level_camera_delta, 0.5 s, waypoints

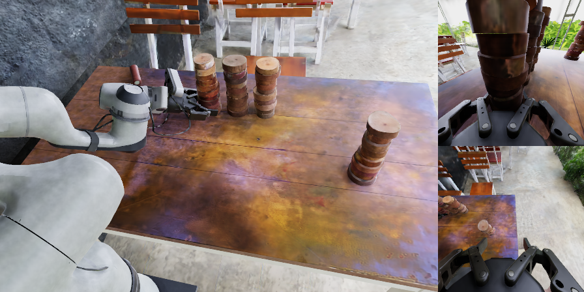R 440 305 354, 13 87 48, 97 -1 -25, 88. L -89 692 778, 88 42 24, 28 -3 -96, 74. Camera 707, -8 75 65, 100 10 0

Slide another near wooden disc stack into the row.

L500509509503498499459
